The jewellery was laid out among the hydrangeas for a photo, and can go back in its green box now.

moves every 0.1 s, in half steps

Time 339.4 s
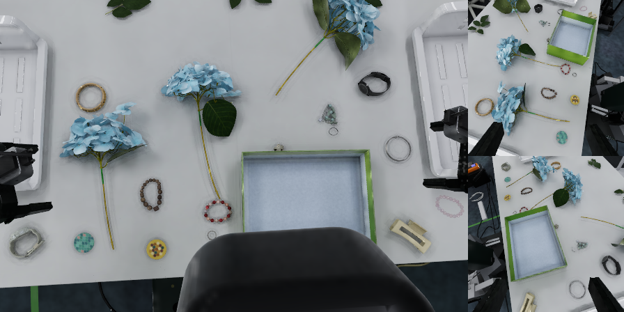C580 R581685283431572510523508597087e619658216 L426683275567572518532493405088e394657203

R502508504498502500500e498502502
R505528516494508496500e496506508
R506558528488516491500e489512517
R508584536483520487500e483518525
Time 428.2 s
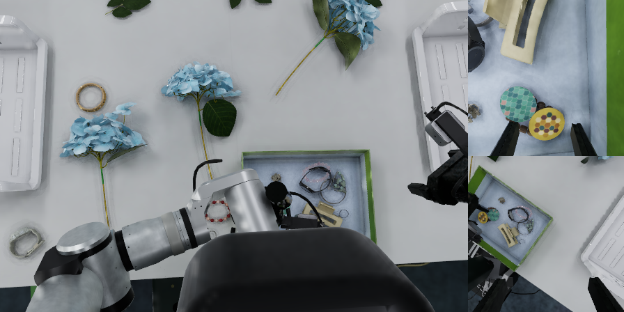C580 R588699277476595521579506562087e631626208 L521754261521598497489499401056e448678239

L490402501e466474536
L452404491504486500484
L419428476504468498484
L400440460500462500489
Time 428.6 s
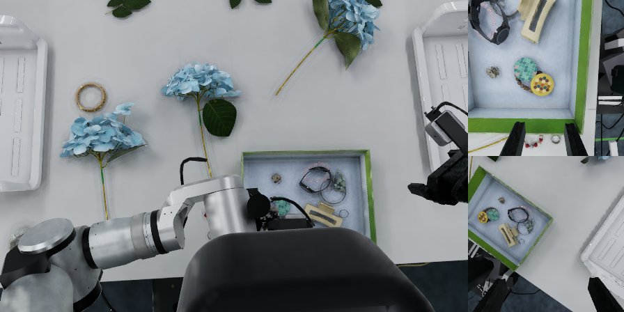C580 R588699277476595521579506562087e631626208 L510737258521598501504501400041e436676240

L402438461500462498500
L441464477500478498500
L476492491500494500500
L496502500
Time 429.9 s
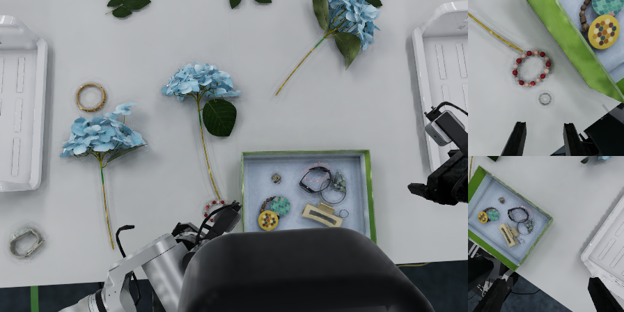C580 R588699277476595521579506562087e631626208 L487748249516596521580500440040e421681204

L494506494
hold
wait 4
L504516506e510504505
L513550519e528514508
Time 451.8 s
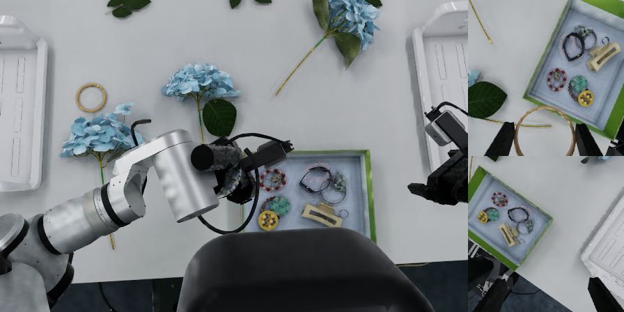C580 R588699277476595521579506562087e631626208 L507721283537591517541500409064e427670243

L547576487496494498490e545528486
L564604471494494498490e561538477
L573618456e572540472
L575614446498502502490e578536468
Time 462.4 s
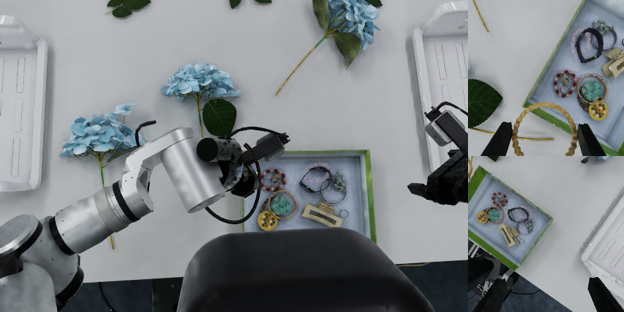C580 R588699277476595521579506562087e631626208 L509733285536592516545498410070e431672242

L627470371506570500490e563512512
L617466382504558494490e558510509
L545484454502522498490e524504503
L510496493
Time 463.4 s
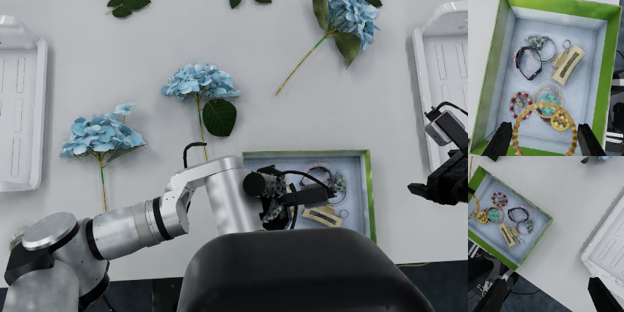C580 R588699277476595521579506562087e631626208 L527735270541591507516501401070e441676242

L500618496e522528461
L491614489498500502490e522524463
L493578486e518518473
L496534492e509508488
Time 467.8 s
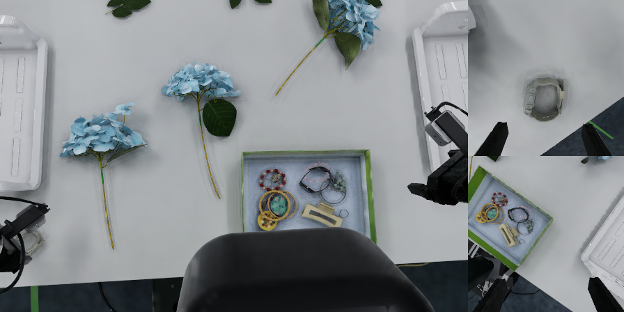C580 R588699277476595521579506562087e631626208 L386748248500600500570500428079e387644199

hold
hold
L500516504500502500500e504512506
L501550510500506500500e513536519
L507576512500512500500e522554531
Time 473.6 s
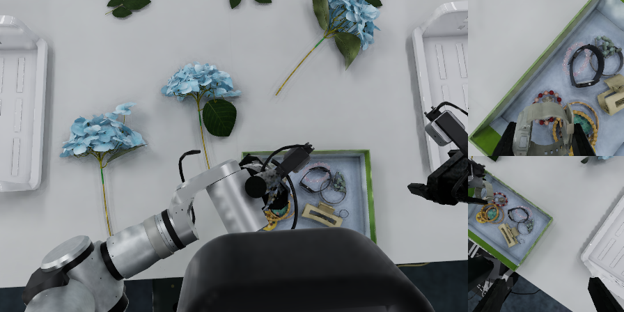C580 R588699277476595521579506562087e631626208 L522746283532591526565500424054e446681234

L520554503e530498508
L508522500e512498505
L502504500
hold
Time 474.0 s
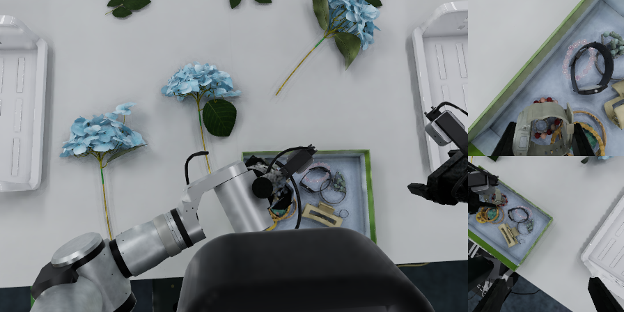C580 R588699277476595521579506562087e631626208 L524751283531591526565500424054e449681235

hold
hold
L502500500500500500517
L502500500500500500517
L500500500500500500512
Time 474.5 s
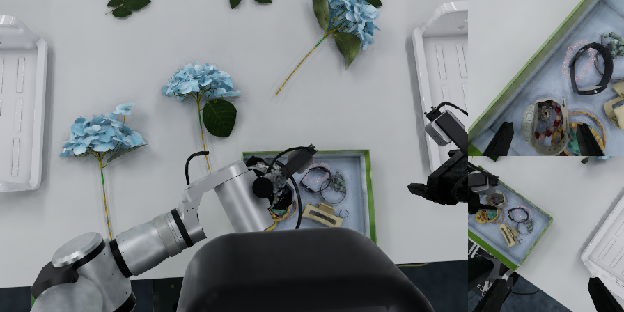C580 R588699277476595521579506562087e631626208 L524751283531591526565500424068e449680236

hold
L500452498e480484527
L500402498e472476539
L486378503504504500519
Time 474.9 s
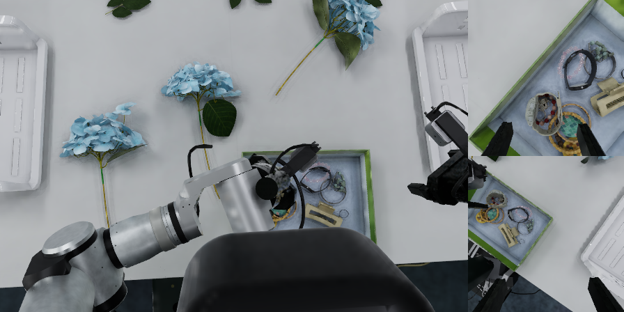C580 R588699277476595521579506562087e631626208 L524738282531592525565499424072e445678239

L466384498502502500519
L432408492502498500511
L413426487
L399440480
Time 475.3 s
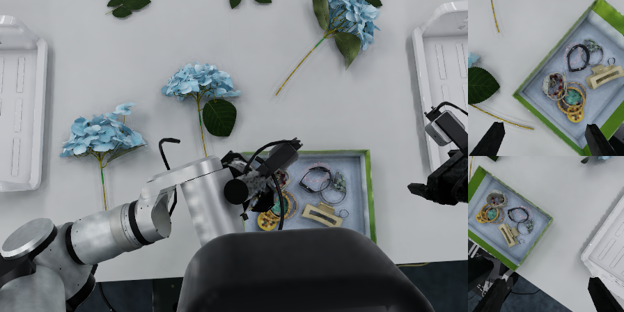C580 R588699277476595521579506562087e631626208 L510721279531592526565500424086e432674240

L401438481502498498500
L399438480
L397440480502496500500
L399438482
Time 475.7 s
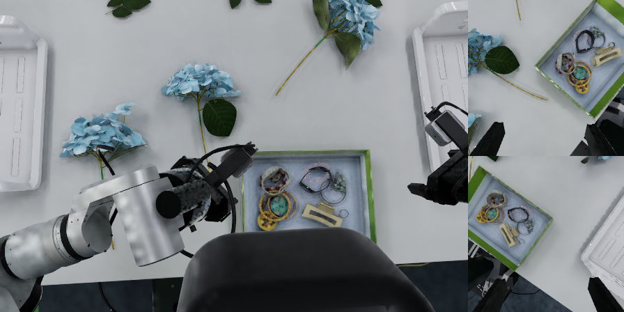C580 R588699277476595521579506562087e631626208 L493710275532591527566499425086e415669235

L399438482
L397438482
L399438482504496502500
L436464490
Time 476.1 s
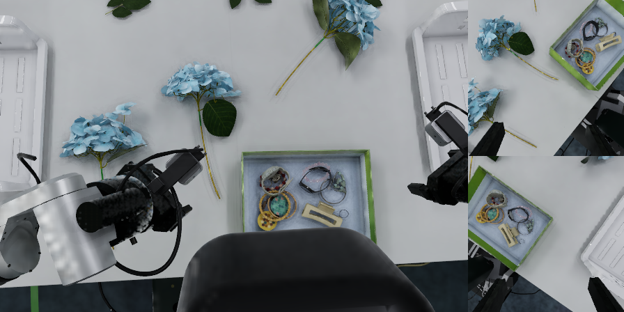C580 R588699277476595521579506562087e631626208 L472696271531591528567500426086e397655227

L476488497e477470489
Le492486502
hold
hold
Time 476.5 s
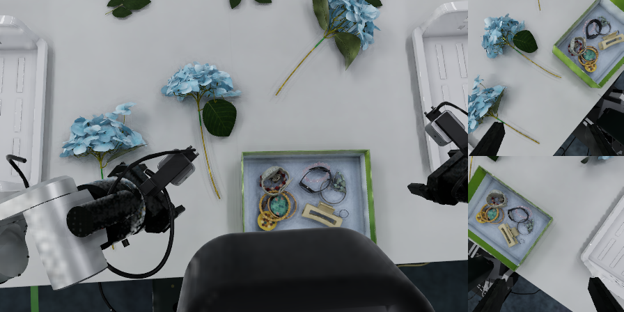C580 R588699277476595521579506562087e631626208 L471696271530591529568501426086e395652226

hold
hold
hold
hold
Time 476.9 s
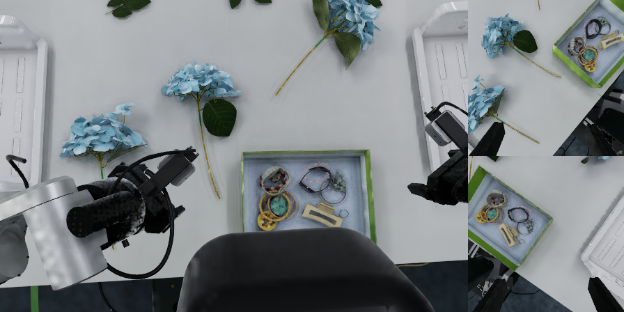C580 R588699277476595521579506562087e631626208 L471696271530591529567501426086e395652226

hold
hold
hold
hold
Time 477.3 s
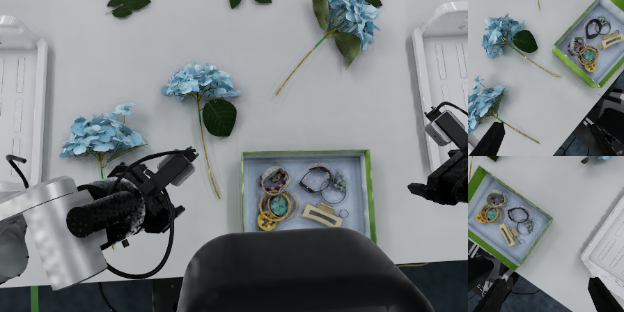C580 R588699277476595521579506562087e631626208 L471695271530591529567501426086e395652226

hold
hold
hold
hold
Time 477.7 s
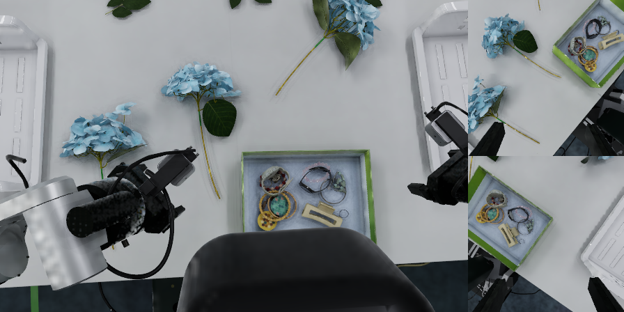C580 R588699277476595521579506562087e631626208 L471695271530591529567501426086e395652226

done
